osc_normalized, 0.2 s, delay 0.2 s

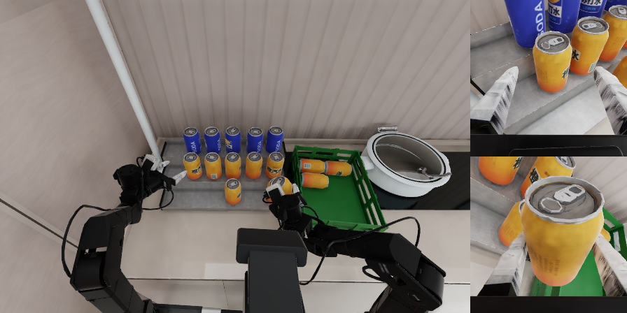R 363 -99 213, 94 -2 -33, 18 -80 57, 66. L 428 299 234, 84 -49 -23, -50 -87 0, 82. Camera -46 46 843, 66 4 -75, 6 -100 -1

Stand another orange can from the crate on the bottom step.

[0.096, 0.199, -0.178, 0.299, -0.066, -0.091, 0.50, 0.000, 0.000, 0.000, 0.000, 0.000, 0.000, -0.63]
